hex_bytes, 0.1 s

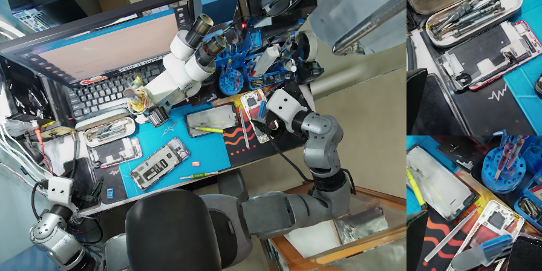R 166 672 95, -55 74 39, 57 0 82, 82. L -302 725 -82, 21 69 69, 97 -6 -24, 82. Camera 851, 2 100 4, 100 -2 0

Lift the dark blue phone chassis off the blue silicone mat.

82E75789D8E67A36C80007B29088C47087B1928000
